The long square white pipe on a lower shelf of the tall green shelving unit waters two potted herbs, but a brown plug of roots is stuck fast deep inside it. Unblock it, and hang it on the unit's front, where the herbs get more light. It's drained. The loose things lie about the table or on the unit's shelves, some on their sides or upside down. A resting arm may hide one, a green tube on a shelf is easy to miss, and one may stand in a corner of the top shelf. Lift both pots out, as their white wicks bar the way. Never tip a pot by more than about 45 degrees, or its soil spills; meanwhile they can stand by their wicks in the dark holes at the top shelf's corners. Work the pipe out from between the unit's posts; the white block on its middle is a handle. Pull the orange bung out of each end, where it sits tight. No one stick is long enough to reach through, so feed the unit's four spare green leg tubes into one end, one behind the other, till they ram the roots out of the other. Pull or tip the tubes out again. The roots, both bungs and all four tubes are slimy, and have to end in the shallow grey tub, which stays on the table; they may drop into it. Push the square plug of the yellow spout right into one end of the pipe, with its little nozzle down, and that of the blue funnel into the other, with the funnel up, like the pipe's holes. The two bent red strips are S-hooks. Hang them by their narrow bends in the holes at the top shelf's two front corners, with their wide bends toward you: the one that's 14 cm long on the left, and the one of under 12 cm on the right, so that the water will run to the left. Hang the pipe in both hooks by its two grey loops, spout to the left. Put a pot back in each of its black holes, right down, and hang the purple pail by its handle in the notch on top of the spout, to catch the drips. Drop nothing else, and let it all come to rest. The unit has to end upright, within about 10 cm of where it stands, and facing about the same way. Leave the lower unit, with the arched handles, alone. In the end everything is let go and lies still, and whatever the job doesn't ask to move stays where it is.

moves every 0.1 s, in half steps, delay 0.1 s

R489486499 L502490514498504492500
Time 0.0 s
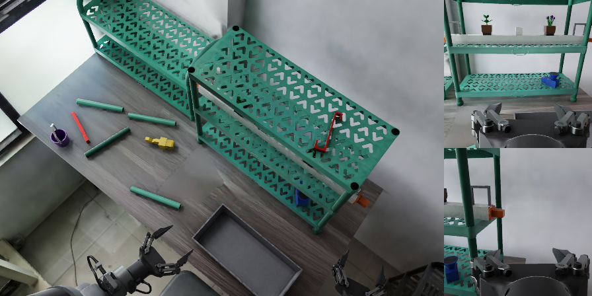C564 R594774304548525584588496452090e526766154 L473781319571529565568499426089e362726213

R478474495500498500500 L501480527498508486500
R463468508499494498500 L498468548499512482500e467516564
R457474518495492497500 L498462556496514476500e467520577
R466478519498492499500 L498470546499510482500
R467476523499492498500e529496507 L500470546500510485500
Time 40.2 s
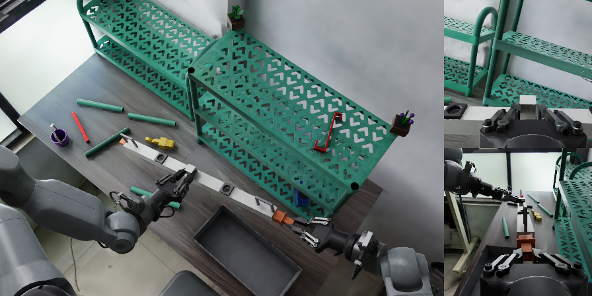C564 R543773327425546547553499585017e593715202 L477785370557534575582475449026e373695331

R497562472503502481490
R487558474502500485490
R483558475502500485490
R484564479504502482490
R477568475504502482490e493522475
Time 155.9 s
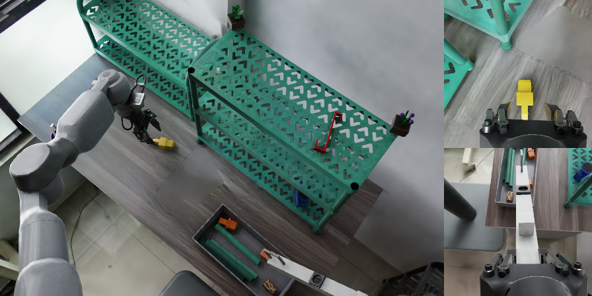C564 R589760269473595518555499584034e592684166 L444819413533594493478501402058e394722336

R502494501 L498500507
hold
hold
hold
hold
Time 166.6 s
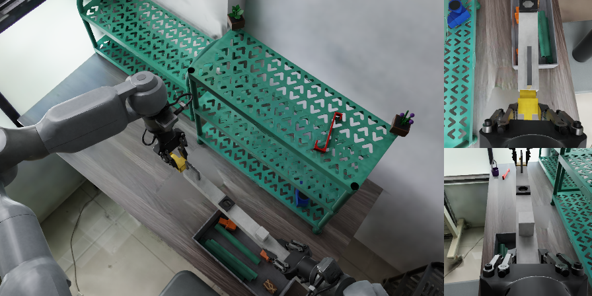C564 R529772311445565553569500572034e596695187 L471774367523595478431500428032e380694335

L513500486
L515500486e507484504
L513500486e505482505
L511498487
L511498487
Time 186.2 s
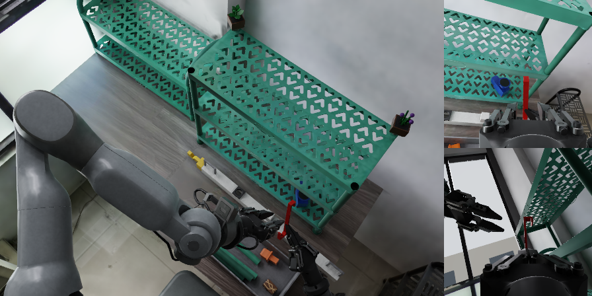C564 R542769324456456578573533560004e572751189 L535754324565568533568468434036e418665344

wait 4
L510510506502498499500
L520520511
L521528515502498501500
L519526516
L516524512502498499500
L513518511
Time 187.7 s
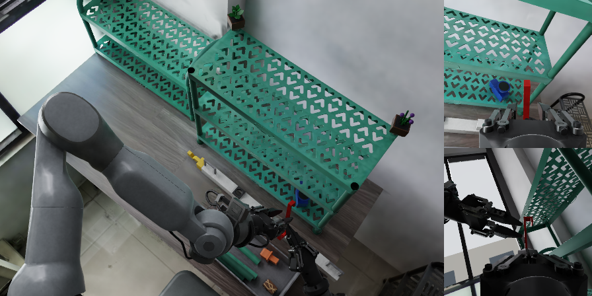C564 R542769324456456578573533560004e572752189 L542761328565567536569468435036e426669346

L508514506
L505510505501500502464e505512503
L501506502501500502464e501510502
L500500500500500500477
L500498500500500500490
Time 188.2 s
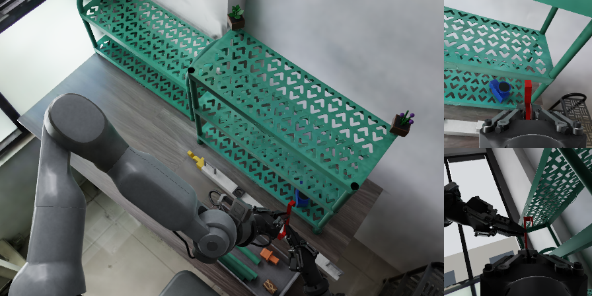C564 R542769324456456578573533560004e572752189 L543763329565567537569469434010e428671346

L500500500500500500490
L501500502500500500490
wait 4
L500500500500500500514
L500500500500500500510
L500500500500500500507
hold
hold
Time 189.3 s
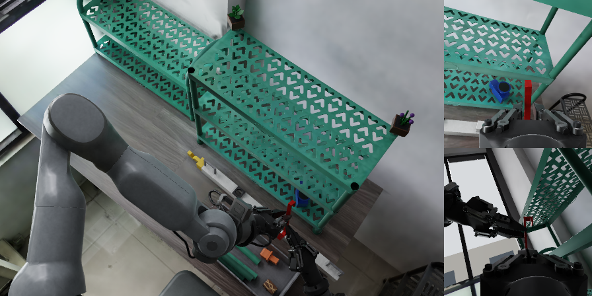C564 R542769324456456578573533560004e572752189 L543763329565567536569469434019e428671346

hold
L502500501
L503500503
L503502503
L502504501
L502502499500500500480
L501502498500500500480
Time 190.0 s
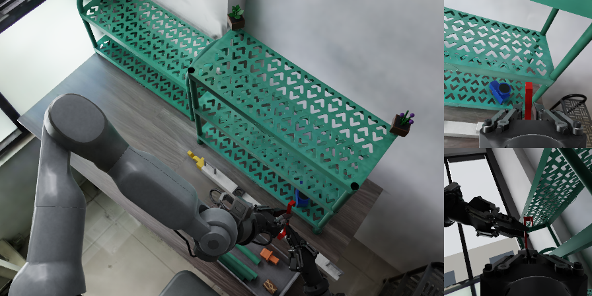C564 R542769324456456578573533560004e572752189 L543763330565567537569469435015e428671346

L500502500500500500490
L500502500500500500490
L499500498500500500490
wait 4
R500500500500500500522
R500500500500500500522
R500500500500500500517
R500500500500500500506
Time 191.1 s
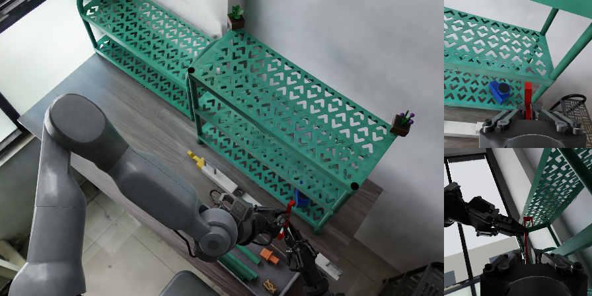C564 R542769324456456578573533560021e572752189 L544763329565566537569469435010e428671346

hold
hold
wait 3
R504504493
R508510483
R520522466 L496488493505498503490
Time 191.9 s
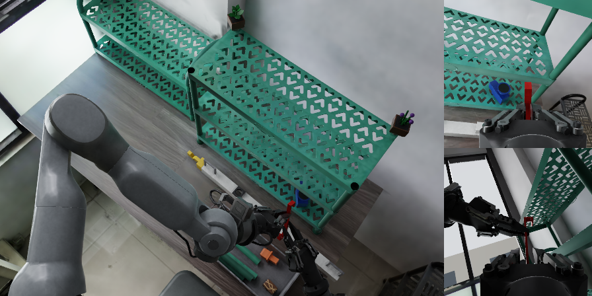C564 R542769324456455578573533560024e572752189 L544763329565566537569469435010e428671346

R531530454e480514462 L490474484511498503490
R529528461e476518465 L497450472515498500490
R522520474 L501436467517498502490
R510512483 L505440465515500500490
R506506490 L515442471512498499490e533484491
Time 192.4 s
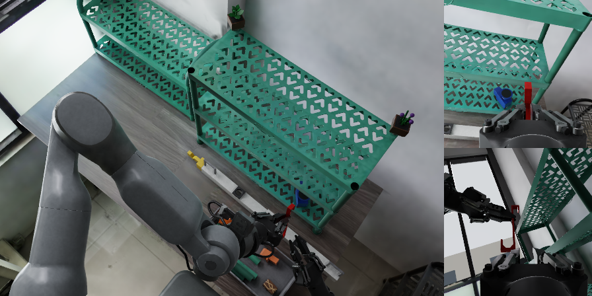C564 R547774316456455578573533560024e569754183 L542754324562564546572478434010e435664344

R505504497e484512488 L520440472511498501490e540484487
Re482514488 L531434467511500501490
L520454482508500500490
L526452487508500498490
L529446486511496501490
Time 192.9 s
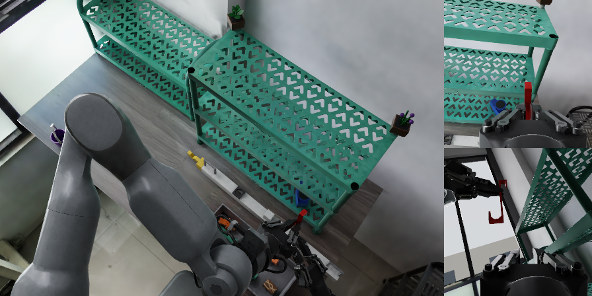C564 R548775315457456578573533559024e567756182 L546741318560560553573485433010e445657339

Re486510493 L542430479512498499490e548450462
Re483512492 L528456488508500498490
L537462507510498499490
L550464518513496501490
L550462516510496499490
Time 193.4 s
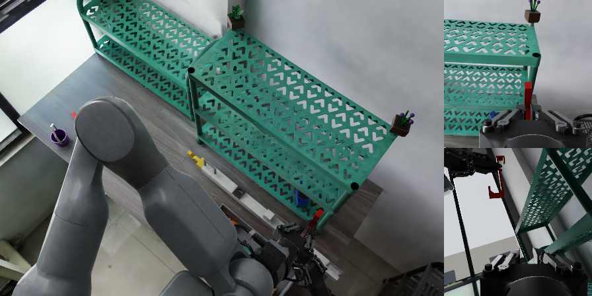C564 R548775315457456578573533559024e565757181 L554730316558556559574493434010e454650333

L542478524508496500490
Re486510493 L541488529508498500490
Re483512492 L537494530508498500490
L529498525
L524500519504498499490
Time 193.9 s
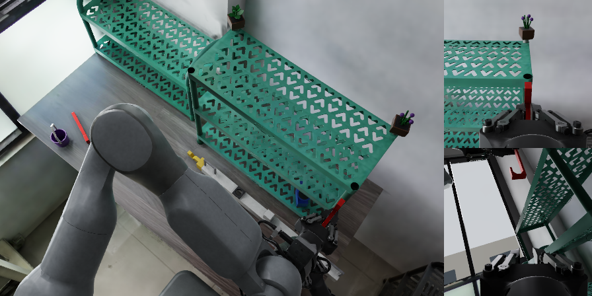C564 R548775315456456578573533560024e563759181 L564726321557551564576498435010e461648329

L514500515e510496491
L511502511
L512496515502498499490
L514496513
Re488508495 L513498511504500501490
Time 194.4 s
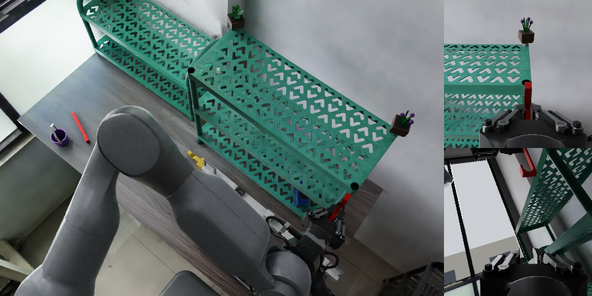C564 R548775315456456578573533559024e562759181 L568726324556550566576499435010e463648328

Re486510493 L513500511
L511500510
L506500507
L503502503
hold
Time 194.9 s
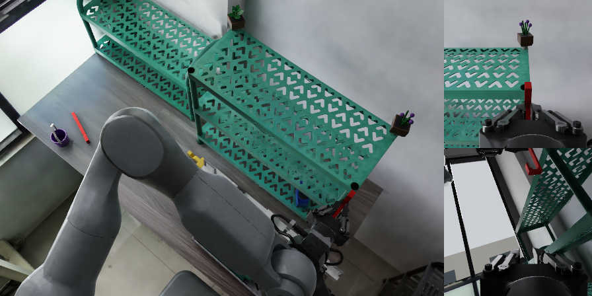C564 R548775315456456578573533560024e561760180 L570725326556549567576500435010e464648327

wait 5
L507502511
L512504522499498502490
L513510527497498503490
L515514527497498503490
L508512523
L503512512499498498490e503522512
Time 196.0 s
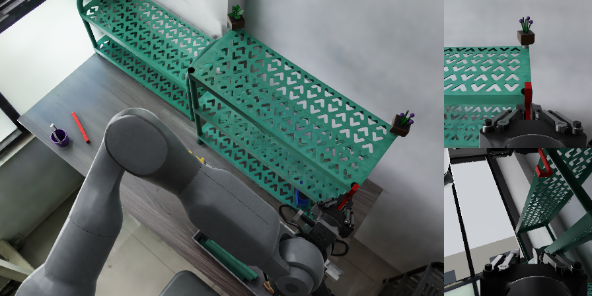C564 R548775315456456578573533560024e561760180 L573728331555551566577501436010e465651328

L501516502503500495490e504522509
L498520499503500497490
L498518499504500499490
L498510501
L498510501507500494490
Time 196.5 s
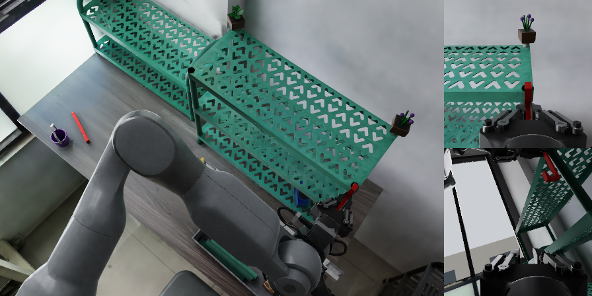C564 R548775315456456578573533560024e561760180 L574731332556548567577501436010e466654329

L501512502511500489490
L496518499509500494490
L496510499
hold
hold
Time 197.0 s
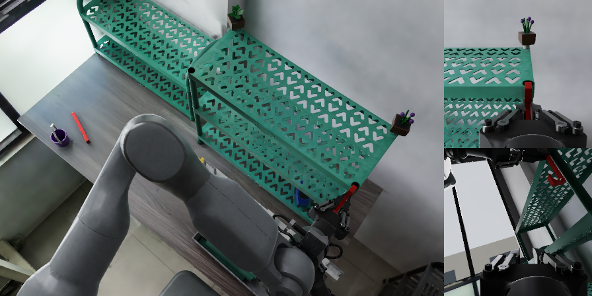C564 R548775315456456578573533560024e561760180 L574733332559541570577500436010e469655328

hold
L498500499500500500524
L498500499500500500524
L500500500500500500519
L500498500500500500505
hold
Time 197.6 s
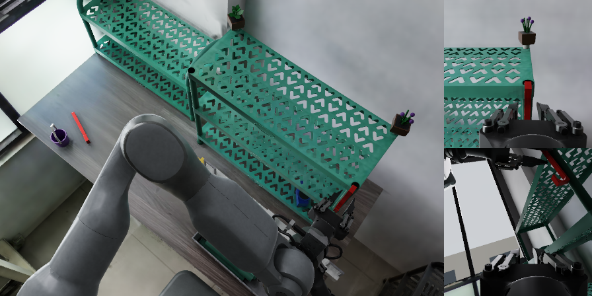C564 R548775315456456578573533560024e561760180 L574733332559541570577500436033e469655328

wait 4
L494494493
L488490485
L468484471498498501500
L449480464
L461484469
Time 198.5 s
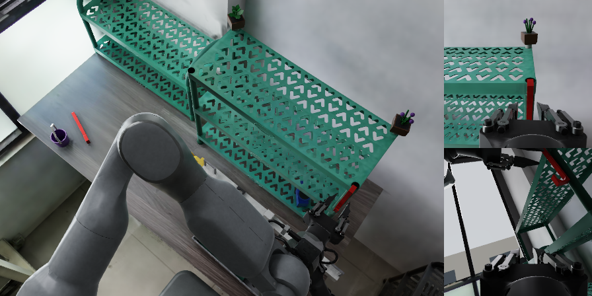C564 R548775315456456578573533560024e561760180 L569731328557541571578500437033e468653328

L455504495496496501500
L443518517494490500500
L436522523496490499500
L436528525496490501500
L438528531494490502500
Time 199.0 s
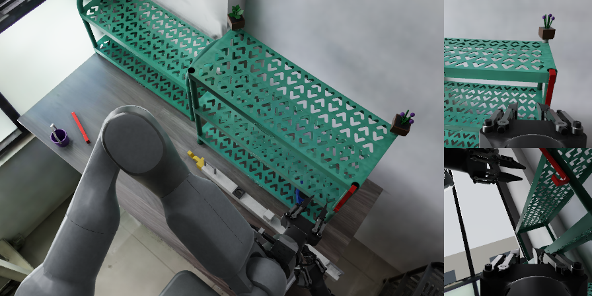C564 R548775315456456578573533560024e561760180 L555733330553544573581498442033e461651330

L440528532494490502500
L458522521496494501500
L458524519496494501500
L445528527494490502500
L438534531494490502500
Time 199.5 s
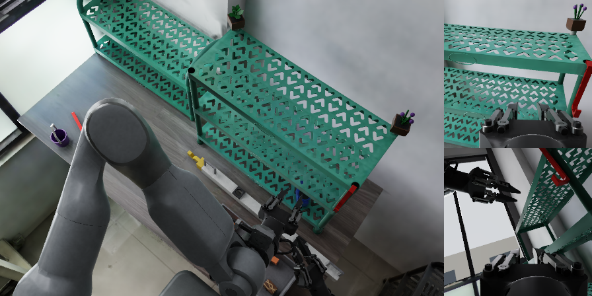C564 R548775315456456578573533560024e561760180 L542739337547547575585496448033e453653335

L456524522496494501500
L456524520496494501500
L447526526494490500500
L438532531494488502500
L458524519496494501500
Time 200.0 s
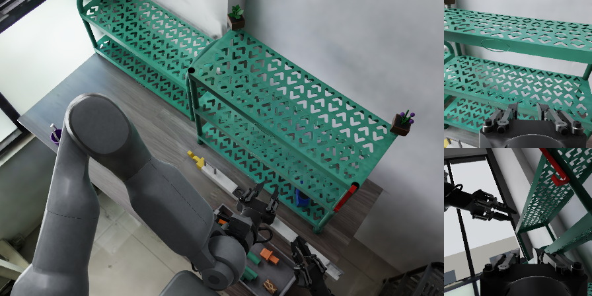C564 R548775315456456578573533560024e561760180 L529745344541550576590494456033e444655339

L458524519494494502500
L447528526494492502500
L438532531494490502500
L456524520496492501500
L456524520496492501500
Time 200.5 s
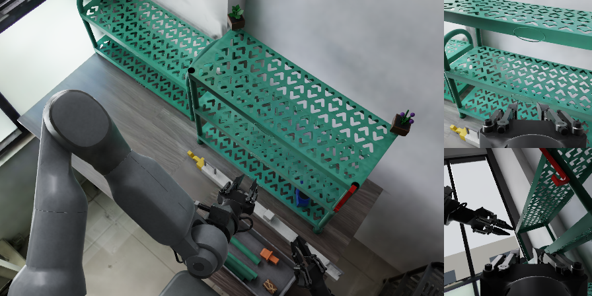C564 R548775315456456578573533560024e561760180 L516751350535553577592493463033e433657341

L447528526494492500500
L438532531494490500500
L456522520496492501500
L456522520496492501500e452526506
L447526526494492502500e434534507
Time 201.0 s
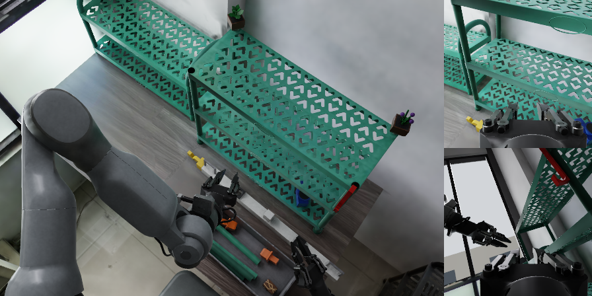C564 R548775315456456578573533560024e561760180 L504756357530556577595492470033e422661343

L435534529492488502500
L458522519496492499500
L458522519496494501500
L447526526494492502500
L438528533494488502500e423540491
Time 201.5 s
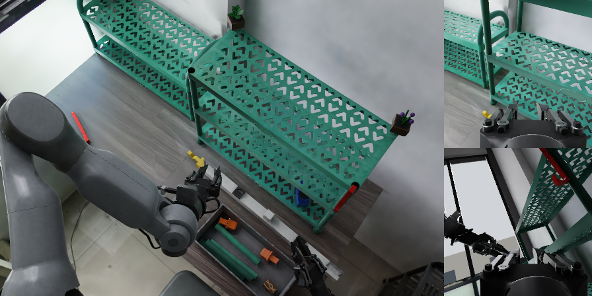C564 R548775315456456578573533560024e561760180 L493762363524560577597491476033e409666343

L459518523496492501500e442538493
L456522522496492499500
L450524530496490499500
L436530533494488502500
L459518523496492501500e450526482
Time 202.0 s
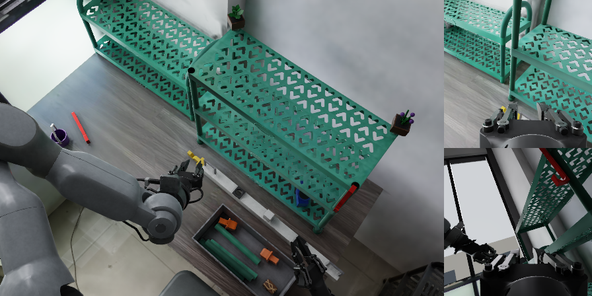C564 R548775315456456578573533560024e561760180 L478769370517564575599491486033e392674340

L457520524498492501500e449530480
L448526530496490499500
L436532533494488500500
L455520524496492501500
L457518524496492501500
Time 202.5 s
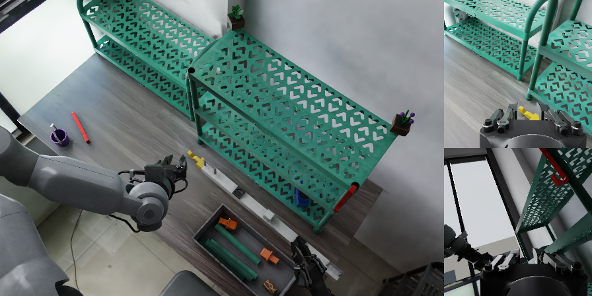C564 R548775315456456578573533560024e561760180 L466775377511567574599491494033e379680334

L448522530496490499500
L435530536496488499500
L455520526496492501500
L455518524496492501500
L448522530496490499500e463528470
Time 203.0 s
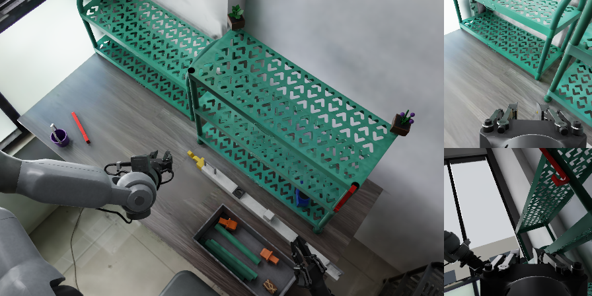C564 R548775315456456578573533560024e561760180 L454780383506570571600491501033e370684328

L434530534496488501500
L457520526498492501500
L457520524496492501500
L446526529494490500500
L435526536494488500500
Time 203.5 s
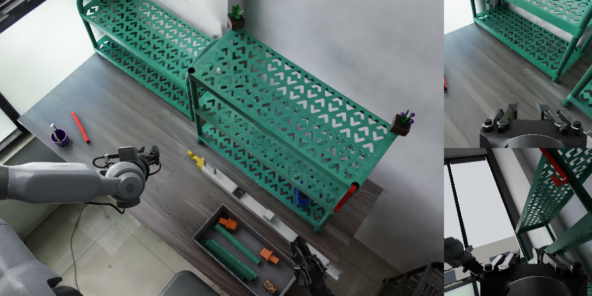C564 R548775315456456578573533560024e561760180 L441786389500573569599491509033e363689322

L453518527498492501500
L455518526498490501500
L446526529496490501500
L434530532494488502500
L450524522494492502500
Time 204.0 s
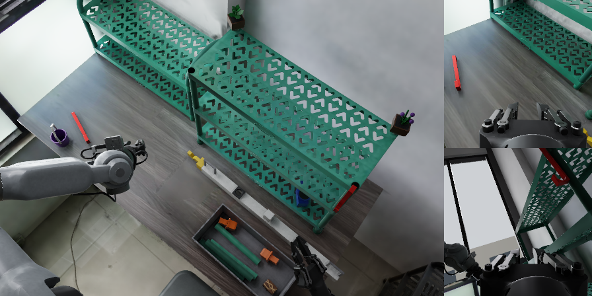C564 R548775315456456578573533560024e561760180 L428792397495575566598492517033e359691318

L453522525496492501500
L443526527496490501500
L432530531494488502500
L450524522496492501500
L450522523496492501500
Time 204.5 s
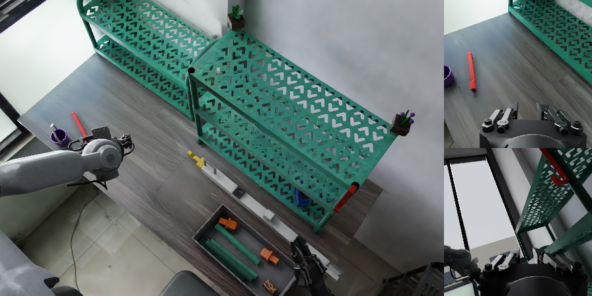C564 R548775315456456578573533560025e561760180 L416798404490578562597493525033e358692317

L443528526494490502500
L432530532495488503500
L452522523497492503500
L450522523496492501500
L443526527494490502500e506506507
